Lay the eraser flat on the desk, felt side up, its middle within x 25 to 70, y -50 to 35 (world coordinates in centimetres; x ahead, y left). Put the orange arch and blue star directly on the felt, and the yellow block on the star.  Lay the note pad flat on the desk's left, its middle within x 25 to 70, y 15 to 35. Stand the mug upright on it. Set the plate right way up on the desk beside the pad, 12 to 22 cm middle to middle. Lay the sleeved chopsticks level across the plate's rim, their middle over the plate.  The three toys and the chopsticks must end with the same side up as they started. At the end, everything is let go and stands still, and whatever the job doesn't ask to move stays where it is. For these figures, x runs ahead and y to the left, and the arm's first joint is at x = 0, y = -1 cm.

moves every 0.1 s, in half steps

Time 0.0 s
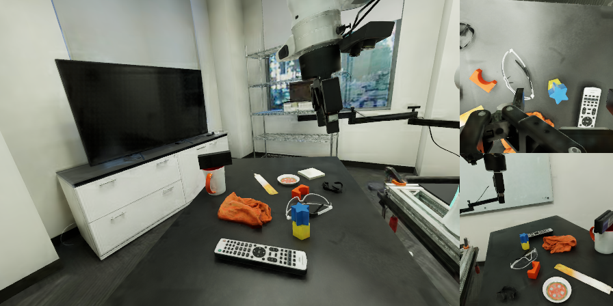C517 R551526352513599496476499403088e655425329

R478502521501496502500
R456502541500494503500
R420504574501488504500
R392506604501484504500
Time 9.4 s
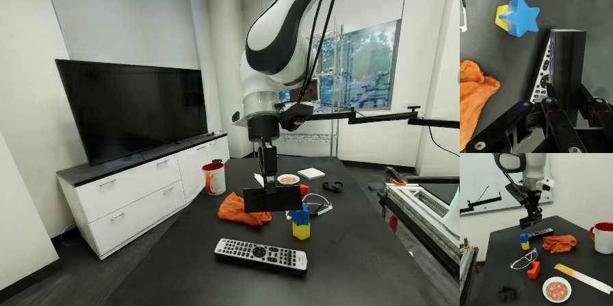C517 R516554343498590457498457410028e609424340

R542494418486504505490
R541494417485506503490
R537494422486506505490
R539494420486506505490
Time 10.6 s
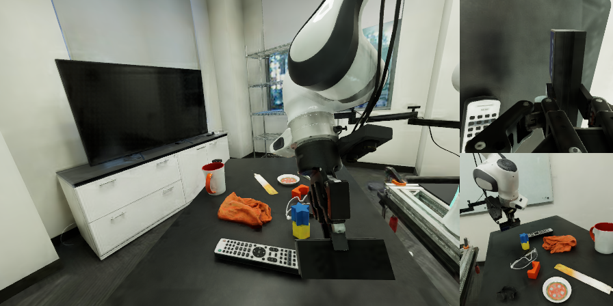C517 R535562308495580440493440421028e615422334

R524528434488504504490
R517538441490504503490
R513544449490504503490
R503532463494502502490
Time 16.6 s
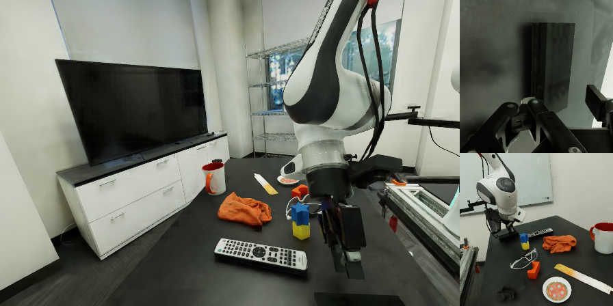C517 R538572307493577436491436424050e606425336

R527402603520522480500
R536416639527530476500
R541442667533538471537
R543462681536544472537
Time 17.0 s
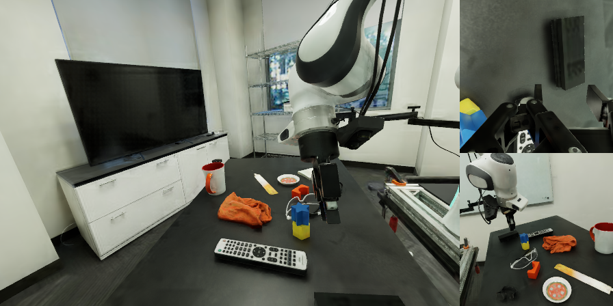C517 R540561328494586449474450418057e623421335

R543478683538548470536
R541490685539548472527
R537496685541550475518
R532500686543550477510
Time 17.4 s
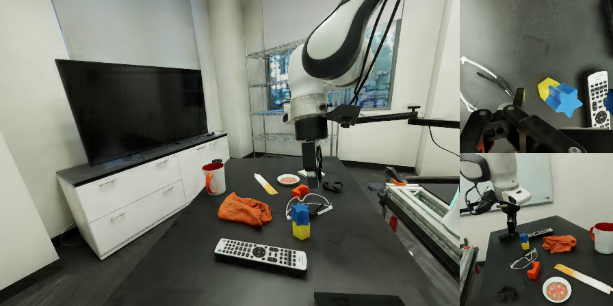C517 R545560355496595469449471419087e628421335

R525506683540550481500
R521510681540550484500
R518530669538546488500
R517550658535542487500
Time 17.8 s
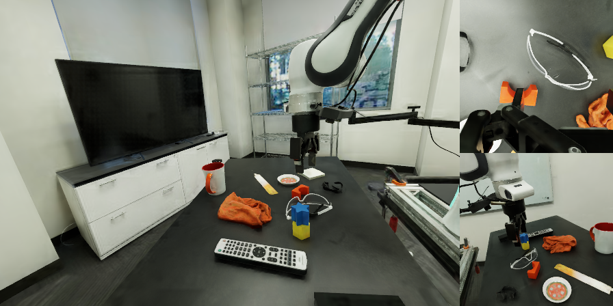C517 R549561381497599490430491430088e626421336

R511572618525532490500
R506588584517524493500
R499570550508514494500
R497548530504508495500
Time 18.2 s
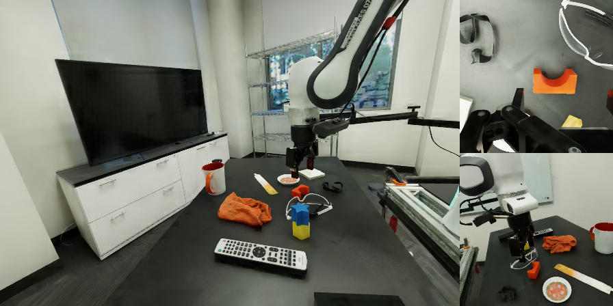C517 R550571391499600499422498437088e618422343

R495522521502504496500
R494508519
R498502518
R499502516
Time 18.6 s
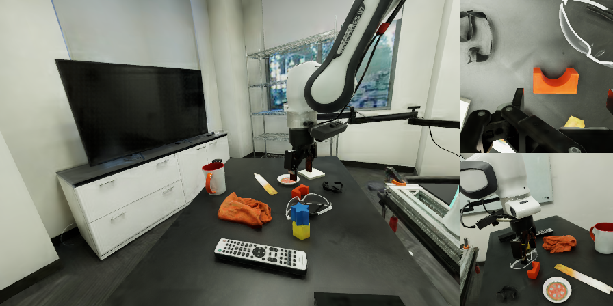C517 R550572392499600499422498438088e616423345

R500504514
R502504513
R502504513
R502504513
R502504513
R502504513
R504506512
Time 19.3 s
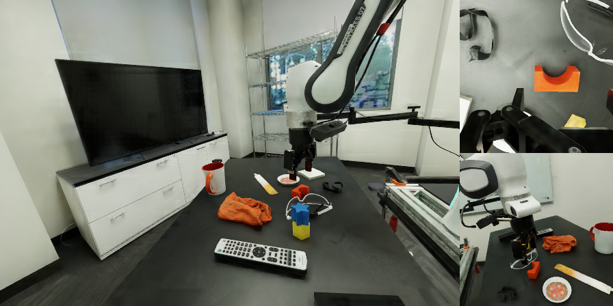C517 R550572393499600500421499438088e615423346

R501506509
R502504506
R500502503
hold
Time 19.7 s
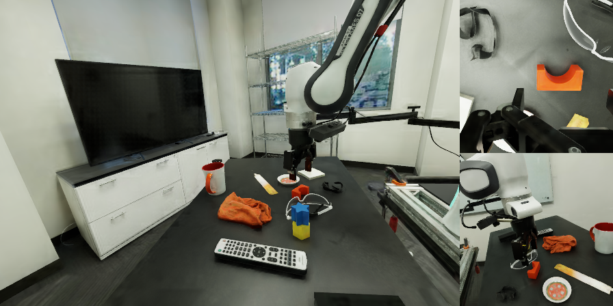C517 R550572394500600500421500438088e615423346

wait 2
R500518500
R498536501
R497552502
R495558503
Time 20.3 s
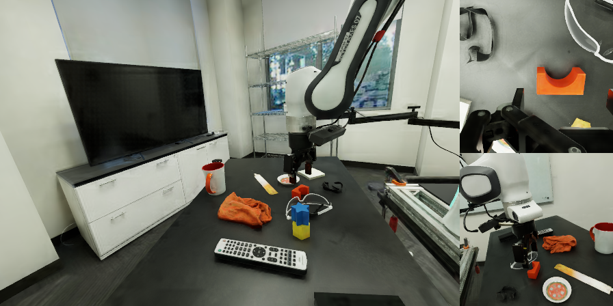C517 R550576394500600500421500438088e612424349

R495552503
R496544505
R496536505
R497528507
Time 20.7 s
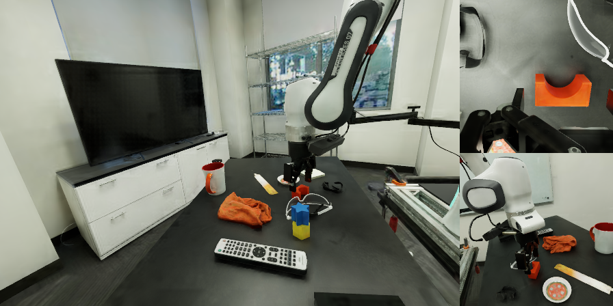C517 R549583393500600500421500438088e607427353

R499524506
R500520507
R500520507
R502520506
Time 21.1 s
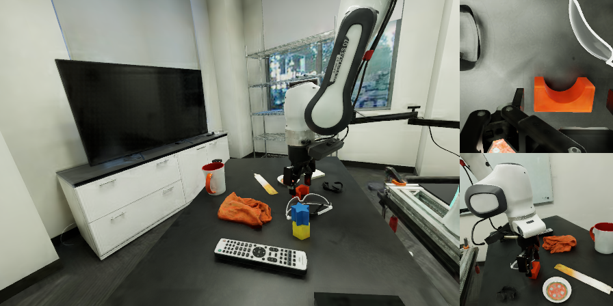C517 R549586393500600500421500438088e604428355

R502516506
R502514506
R502508506
R502504506
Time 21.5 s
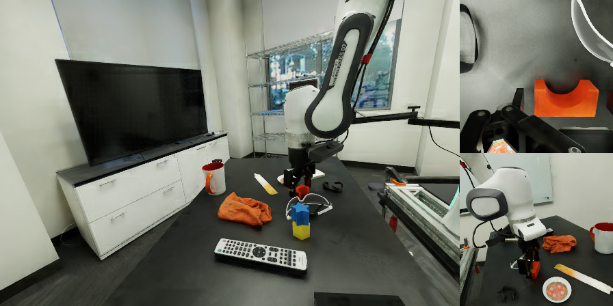C517 R549588393500600499421500438088e603429357

R502502506
R501500504
R501500504
hold
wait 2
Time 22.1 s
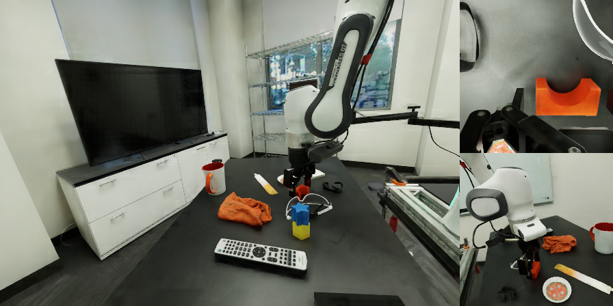C517 R549588394500600500421500439088e603429357

hold
hold
hold
hold
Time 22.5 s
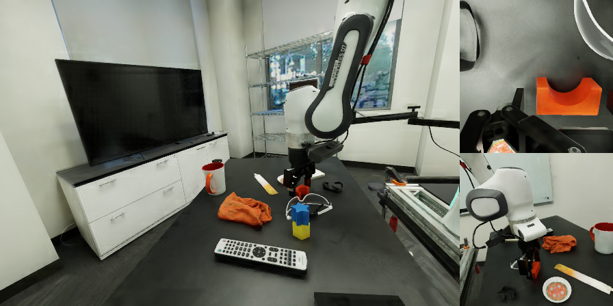C517 R549588394500600500421500438088e602429357

hold
hold
hold
hold
R502500499500500500460
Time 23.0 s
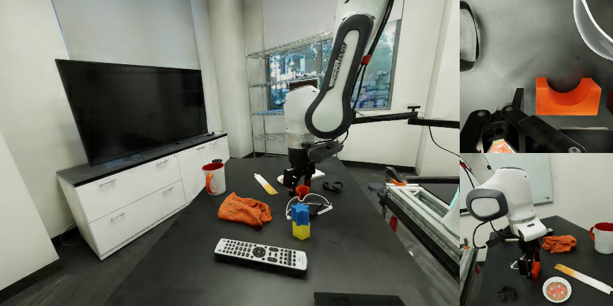C517 R549588394500600500421500438087e602429357

R502500499500500500460
R502500499500500500460
R502500499500500500460
R502500499500500500460
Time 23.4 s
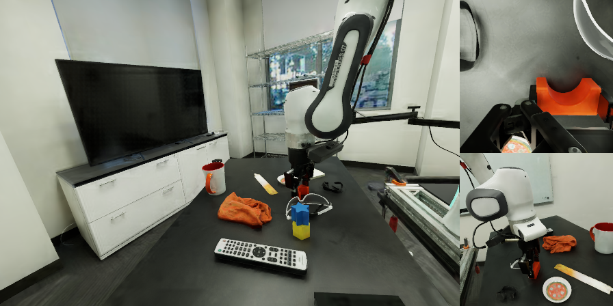C517 R549588394500600500421500438061e602429357

R502500499500500500460
R502500499500500500460
R502500499500500500460
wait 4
R502476499
R502452499
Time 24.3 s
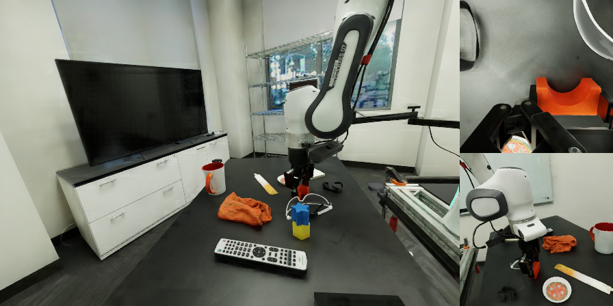C517 R549587394500600500421500439061e603429356

R500406490500502500490
R501368477499506498490
R496356446500512500490
R492358420498516501490
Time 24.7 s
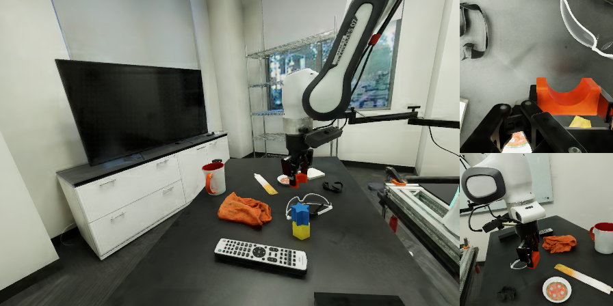C517 R547574393501600501419501441061e612424348

R490392377498524501490
R490424352498530501490
R488454332497536500490
R486474323497540500490
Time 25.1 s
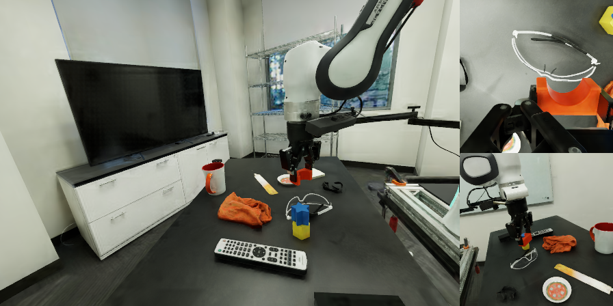C517 R543563372500600501411500454061e624421335

R485484321497542500490
R485486324497544500490
R484486327497544500490
R481486329499544498490
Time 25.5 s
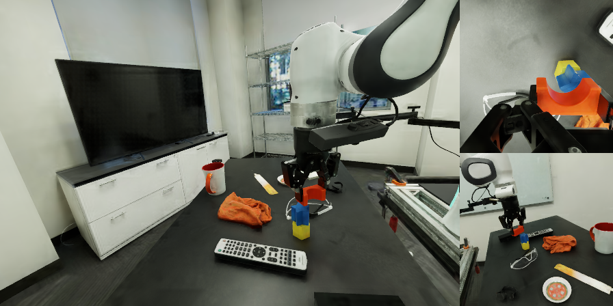C517 R539563345499600501404499474061e627421328

R481486329499544498490
R478488329499544498490
R475492331496542498490
R471498332495542496490
